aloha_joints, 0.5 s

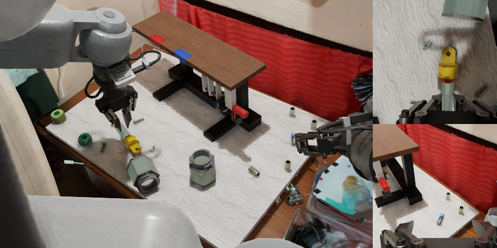R joints 22 -28 -59 139 92 -30 7, 412 -321 179, 77 23 -59, 30 -96 1, 89. L joints 129 68 -86 -90 -12 10 68, 523 108 75, 13 11 -98, -64 77 0, 19. Camera -123 -199 736, 69 16 -70, 12 -99 -12
[2.255, 1.180, -1.504, -1.567, -0.207, 0.176, 1.191, 0.21, 0.384, -0.483, -1.037, 2.423, 1.600, -0.527, 0.117, 1.00]

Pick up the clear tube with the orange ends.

[2.271, 1.182, -1.499, -1.561, -0.197, 0.178, 1.178, 0.41, 0.384, -0.483, -1.037, 2.423, 1.600, -0.527, 0.117, 1.00]
